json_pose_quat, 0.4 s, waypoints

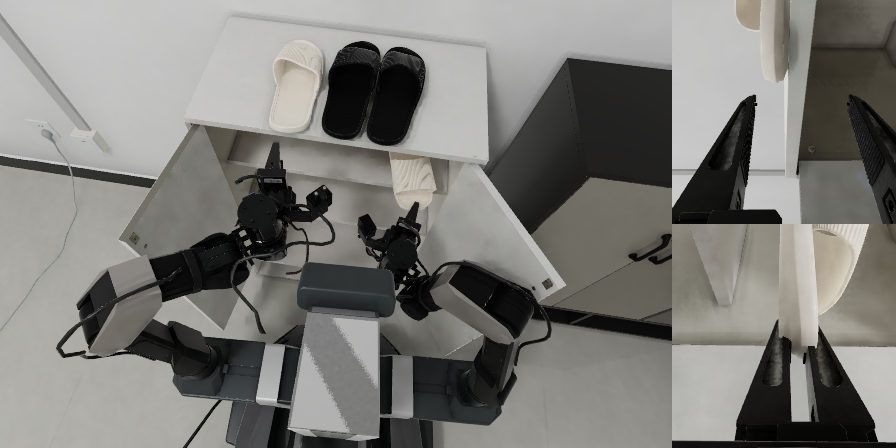R 332 -141 -166, 95 -32 -1, 1 -1 100, 9. L 321 147 -7, 100 8 0, 0 0 -100, 53. Camera -113 10 576, 46 3 -89, 9 -100 2
{"right": {"position": [0.332, -0.141, -0.166], "rotation": [0.569, 0.579, 0.414, 0.412], "gripper": 0.009}, "left": {"position": [0.321, 0.147, -0.007], "rotation": [0.519, -0.518, 0.480, -0.482], "gripper": 0.053}}

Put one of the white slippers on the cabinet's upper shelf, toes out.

{"right": {"position": [0.396, -0.137, -0.205], "rotation": [0.596, 0.600, 0.388, 0.366], "gripper": 0.000}, "left": {"position": [0.330, 0.133, 0.002], "rotation": [0.557, -0.560, 0.431, -0.436], "gripper": 0.054}}
